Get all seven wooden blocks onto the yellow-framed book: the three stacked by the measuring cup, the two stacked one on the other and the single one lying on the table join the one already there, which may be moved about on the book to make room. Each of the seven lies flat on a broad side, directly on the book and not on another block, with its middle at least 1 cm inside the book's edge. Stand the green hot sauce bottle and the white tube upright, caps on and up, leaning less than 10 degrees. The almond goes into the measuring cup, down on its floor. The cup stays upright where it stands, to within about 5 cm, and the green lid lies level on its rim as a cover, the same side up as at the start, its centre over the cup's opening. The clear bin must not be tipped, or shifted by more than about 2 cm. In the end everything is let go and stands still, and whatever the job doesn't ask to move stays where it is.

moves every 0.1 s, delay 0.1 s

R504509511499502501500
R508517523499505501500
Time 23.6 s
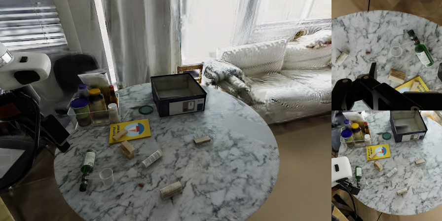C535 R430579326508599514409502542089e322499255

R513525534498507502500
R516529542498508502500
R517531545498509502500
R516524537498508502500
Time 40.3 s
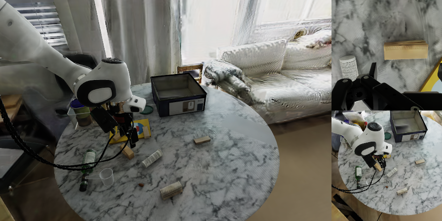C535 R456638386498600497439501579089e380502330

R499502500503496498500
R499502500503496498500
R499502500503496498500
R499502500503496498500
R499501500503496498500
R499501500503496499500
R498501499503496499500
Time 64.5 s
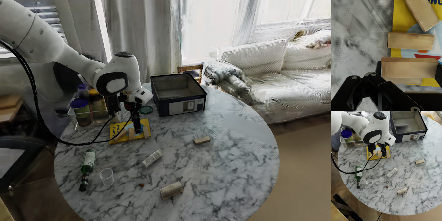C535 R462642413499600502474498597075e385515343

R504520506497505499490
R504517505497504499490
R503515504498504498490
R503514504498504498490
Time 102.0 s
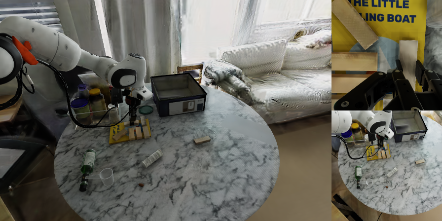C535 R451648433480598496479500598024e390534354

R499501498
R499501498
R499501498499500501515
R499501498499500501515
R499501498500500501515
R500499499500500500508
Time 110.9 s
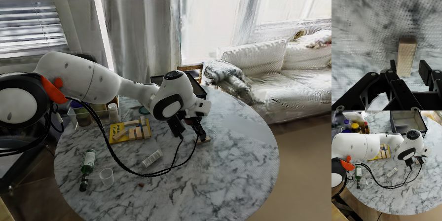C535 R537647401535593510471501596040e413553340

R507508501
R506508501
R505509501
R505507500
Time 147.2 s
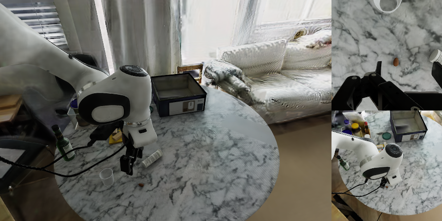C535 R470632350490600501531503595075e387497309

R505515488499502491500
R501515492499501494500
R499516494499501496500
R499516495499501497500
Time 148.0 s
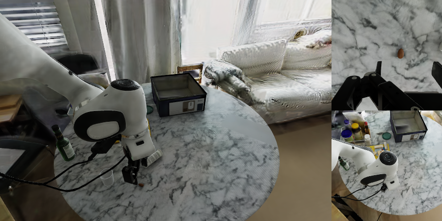C535 R473639347498600501534500594075e390499310

R498511496
R497508496
R497505496
R497504496
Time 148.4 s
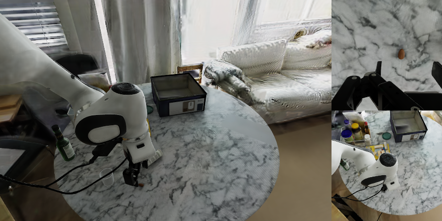C535 R473640347498600501534500594075e391500310

R496503497
R496503497
R496503497
R496503497
R496503497
R496503497
R497502498
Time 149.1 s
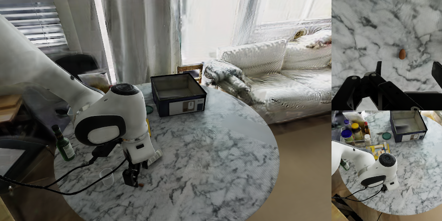C535 R473641346499600500534500594075e391500310

R498500499
hold
hold
hold
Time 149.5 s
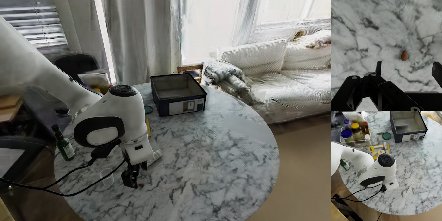C535 R472642346500600500534500594075e391500310

hold
hold
hold
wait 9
R499508499500502500460
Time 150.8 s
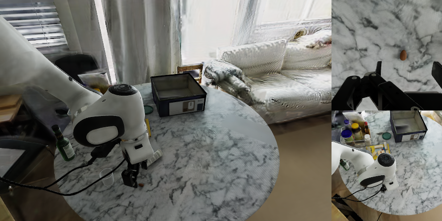C535 R472641346500600500534500594075e391499310

R499514500500503500460
R500518500500503500462
R502521501500502500472
R504521502500502500483
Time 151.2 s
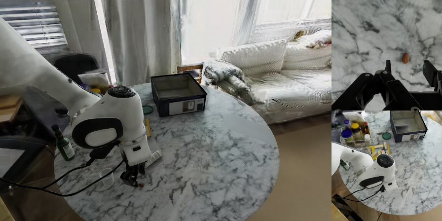C535 R471643346499600500536500593046e391500310

R505521503500501499492
R506518503
R506517503
R505516503
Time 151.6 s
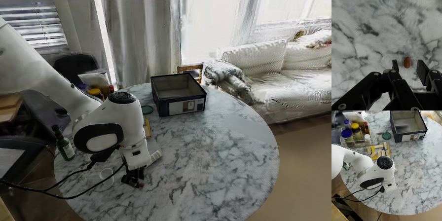C535 R471647346500600500538500593033e393501311

R506516502
R506514502
R506511502
R506509503
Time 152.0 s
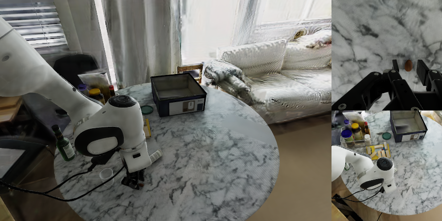C535 R471649346500600500538500593033e394502312

R506508503
R506507503
R506507503
R506507503
R506507503
R506507503
R506507502
R506506502
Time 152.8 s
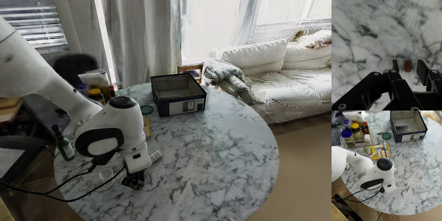C535 R471650346500600500537500593033e395503312

R505504501
R504502500
R503500500
R502500500
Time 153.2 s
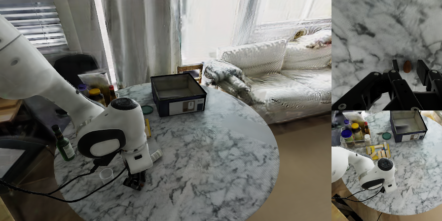C535 R472651346500600500537500593033e396504313

hold
hold
hold
R501500500500500500466
R501500500500500500466
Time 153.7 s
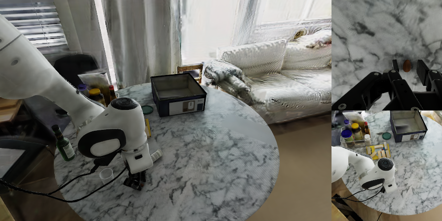C535 R472651346500600500537500593032e396504313

R501500500500500501470
R500500500500500501480
R500500500500500501489
R499500499500500501489
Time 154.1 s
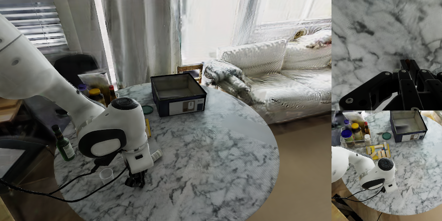C535 R472651347500600500538500593011e396504313

R499500499500500501489
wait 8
R499493500
R499486500
R496470500
R492455501
R475444502
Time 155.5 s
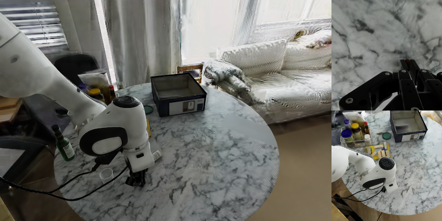C535 R473649347500600500538501593011e395503312

R458439504
R444451505
R436464504
R435476503
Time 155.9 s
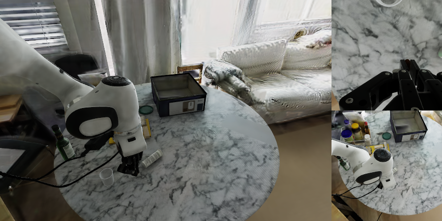C535 R466635349500600499537501593011e384496309

R450485500
R456489499
R462492499
R464493501
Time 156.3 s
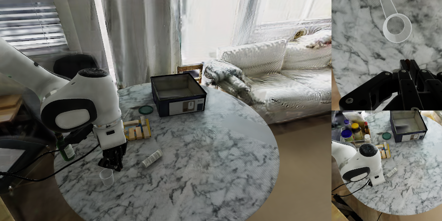C535 R453632350498600499536502593011e375491307

R467494502
R474493503502502498490
R480497502502502497490
R486501502502501497490
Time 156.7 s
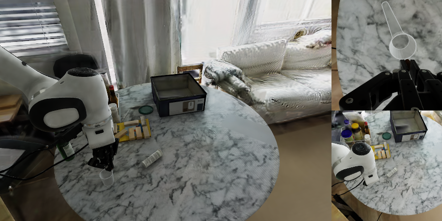C535 R446632350497600498537503593011e371490306

R489504502502501497490
R490505502502501497490
R491506503502501497490
R492507503502501497490
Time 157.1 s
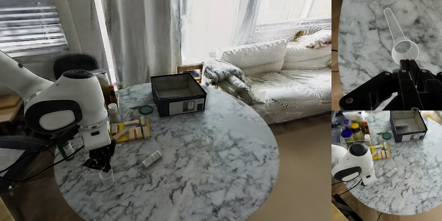C535 R443633350498600498537502593011e370489306

R493507504502501498490
R495505504
R496503504
R497502505502501498490
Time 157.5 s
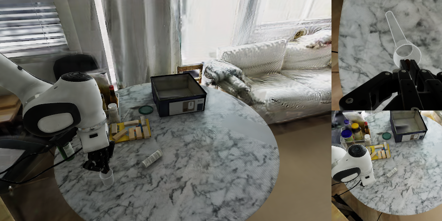C535 R442635350498600498537502593011e370490306

R497501505502501497490
R497501505502501497490
R497501505
R497501504
R497501504
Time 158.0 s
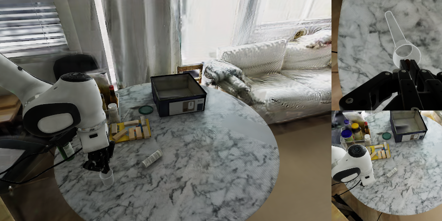C535 R442635350498600499537502593011e370490306

R497501504
R497501504
R497501504
R496501503
R497500501
hold
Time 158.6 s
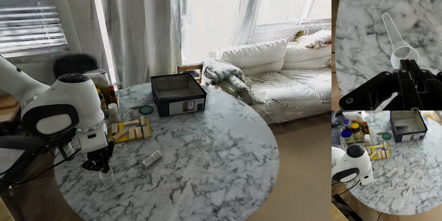C535 R442635351500600500538500593011e370490306

R500498499
R500498499
R500498499
R500498499
R500498499
R500498499
R500498499
R500498499
R500498499
R500498499
R500498499
hold
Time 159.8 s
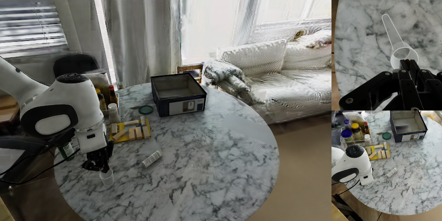C535 R442635351500600500538500593011e370489306

hold
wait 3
R500505500
R499509500
R499512500
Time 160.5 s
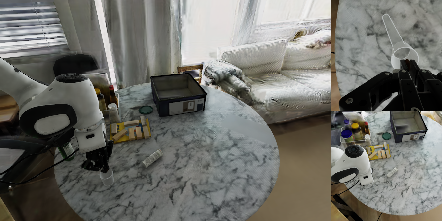C535 R441635351500600500538500593011e369489306

R500513501
R501514502
R502515503
R503516503
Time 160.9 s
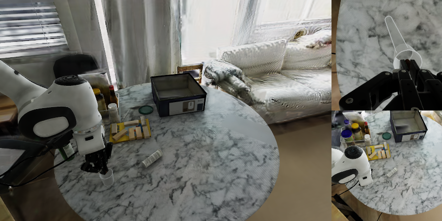C535 R440637351501600500538500593011e370490306

R503516503
R503514503
R503511503
R504508503
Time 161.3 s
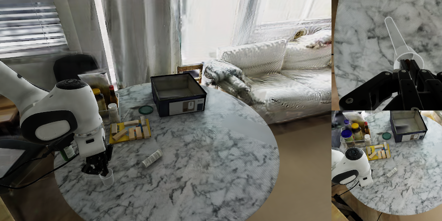C535 R440639351500600500538500593011e372490307

R504507503
R504506503
R504506503
R504506503
R504506503
R504506503
R504506502
R504505502
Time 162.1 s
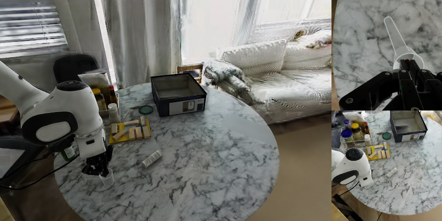C535 R440640351500600500538500593011e373491308

R503503502
R503501501
R503500501
R503499501
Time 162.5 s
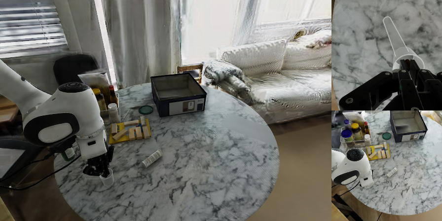C535 R441641351500600500538500593011e374491308

R502499501
R502500501
R502500501
R502500501
R502500501
R502500501
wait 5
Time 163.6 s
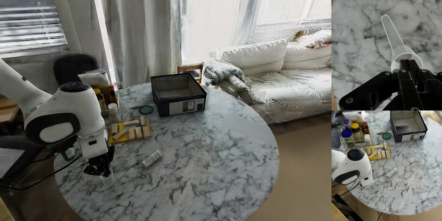C535 R441641351500600500538500593011e374491308

hold
R499499499500500501514
R499499499500500501506
R499499499500500501506
hold
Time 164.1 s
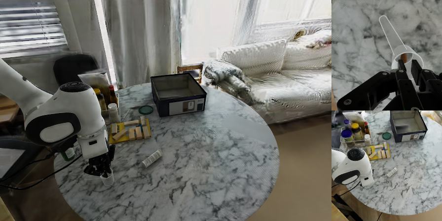C535 R442641352501600500538499593016e374491308

R498500499
R498500499
R498500499
R498500499
R498500499
R498500499
R498500499
R498500499
R498495499
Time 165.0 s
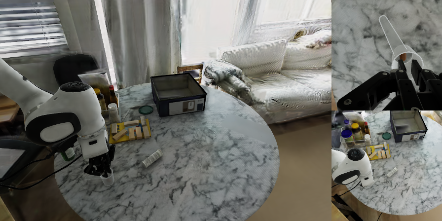C535 R442641352500600500538500593016e374491308

R499490499
R499481499
R499473499
R500463500
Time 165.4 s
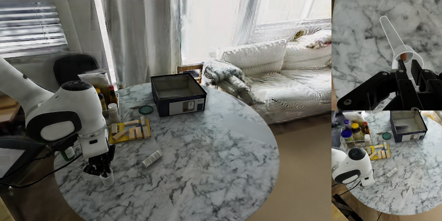C535 R441639351498600499539501592016e372491307

R500457500
R499465500
R499476500
R498487500
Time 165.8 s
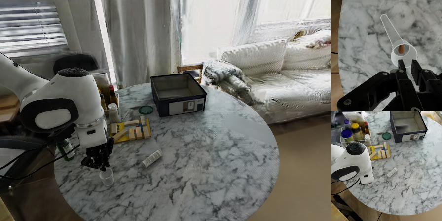C535 R442631351499600499539501592016e368489305

R497494500
R497496499
R497496500
R497496500
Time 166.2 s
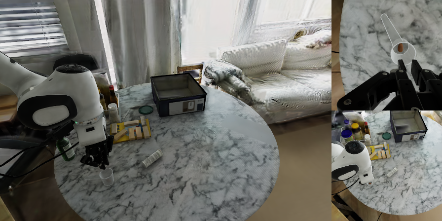C535 R442630351499600500539501592016e366488304

R497496499
R497496499
R497496499
R498496500
R498496500
R498496500
R498497500
R498497500
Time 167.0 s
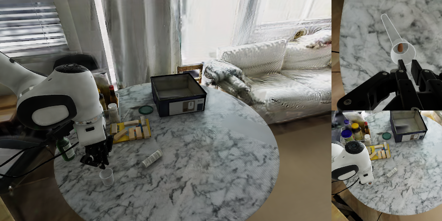C535 R442629351499600500538501592016e366488304

R498498500
R498498500
R499498500
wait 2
R500487500500499499540
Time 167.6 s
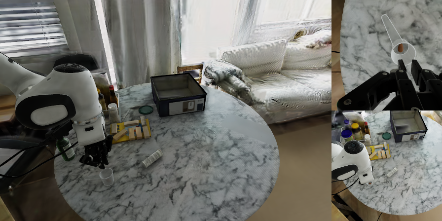C535 R442629351499600500538500592016e365488303

R500475501500499499540
R508473507500496499540
R517475514501493498540
R526484526501489498540
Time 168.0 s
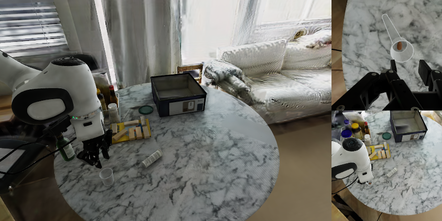C535 R443623352500600500535500594048e363487302

R531494534500487498540
R533501539500485498531
R532506544499484498522
R531509547499484498512
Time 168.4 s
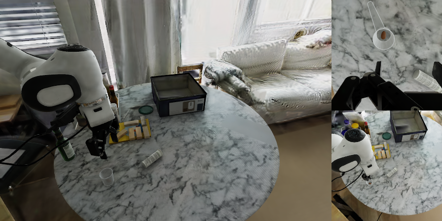C535 R449619360503600502524497597081e364488304

R529510549499483498500
R524509537498487498500
R522509537498488498500
R520508540498487498500
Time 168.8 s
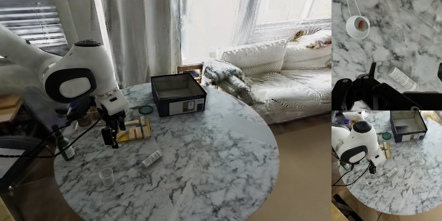C535 R455619374505600504508495600089e372491310

R520507546498485497500
R517507536498488498500
R517508538498488497500
R517508540498487497500
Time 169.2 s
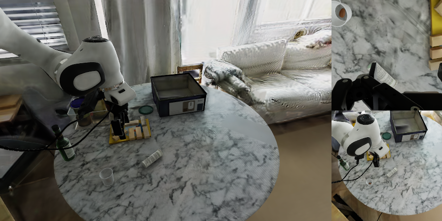C535 R457619385506600505495495600089e376494314

R517508546498486497500
R515508537498489498500
R516509539499489498500
R517509541499487497500
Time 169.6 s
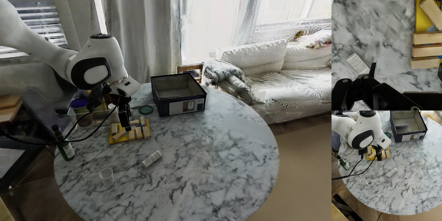C535 R459619395507600506485495599089e380496318

R518508546499486496500
R516509537498489497500
R516510539498489497500
R517510542498487497500
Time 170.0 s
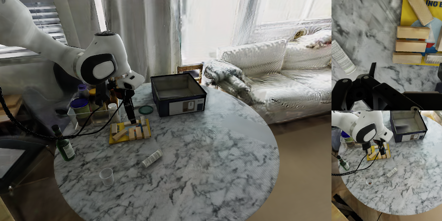C535 R461619406508599508473495596089e383500323

R518509548499486496500
R516509538499489497500
R515512540499488497500
R514514542499487497500
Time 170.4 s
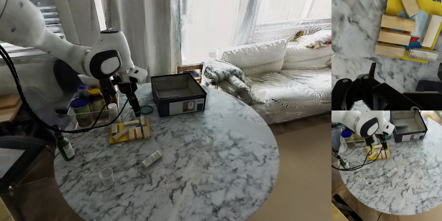C535 R463619418509599510461495592089e387505328

R514515548499485496500
R513515538499489497500
R511518539499488497500
R510521541499487496500
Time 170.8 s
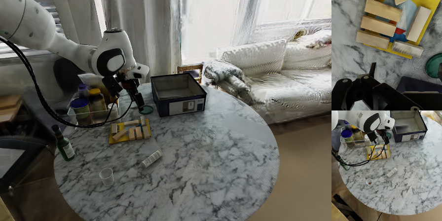C535 R464621430510599512448495586089e390511334

R509522546499485496500
R509520537499489496500
R506524538499489496500
R505527538499488496500
